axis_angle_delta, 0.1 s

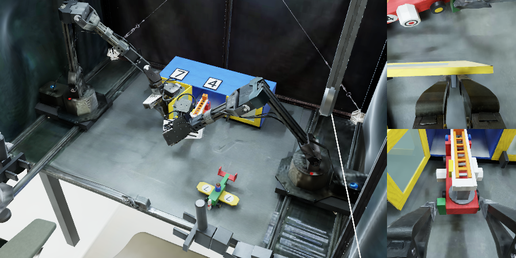R 56 -7 65, 89 4 -46, 7 -100 3, 58. L 86 112 38, -9 -44 -90, -98 21 -1, 8. Camera -963 -468 1076, 67 30 -68, 41 -91 0

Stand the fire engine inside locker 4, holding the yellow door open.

right position: 3.9 -0.4 0.2; rotation: 0.69 -0.65 -0.30 0.5; gripper: 1.7
left rotation: -0.61 0.59 0.54 0.1; gripper: 0.3
